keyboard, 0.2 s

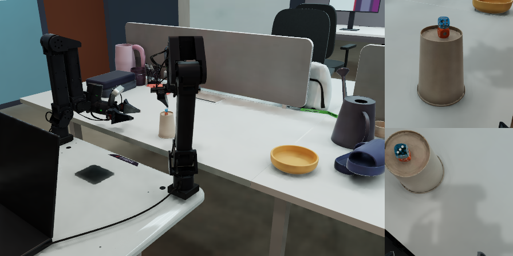R -61 412 1204, -3 87 48, 100 0 6, 59. L -238 492 1323, 98 15 -17, -17 -1 -99, 83. Camera 575, 0 39 92, 100 0 0

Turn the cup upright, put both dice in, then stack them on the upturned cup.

esc
